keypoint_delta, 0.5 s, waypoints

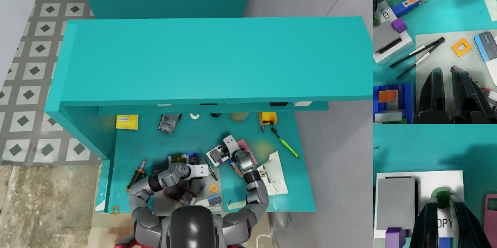R 203 1137 351, -32 82 48, 84 1 54, 11. L 83 1080 215, 63 78 0, -3 3 -100, 10. Camera 1188, 1 92 39, 100 -1 0

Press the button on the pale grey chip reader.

R499514500505501504497500499 L499500500501499494502499503
